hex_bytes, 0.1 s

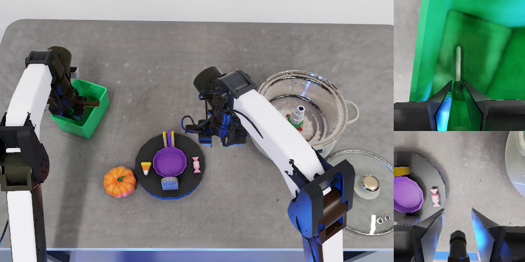R 66 772 390, -3 100 3, 100 3 1, 38. L -333 875 523, 2 100 1, 100 -2 -7, 15. Camera 904, 1 88 48, 100 -1 0

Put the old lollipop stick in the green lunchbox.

81F7DD7FF7FA8637339178017FD7FB7FD8027F1AD0
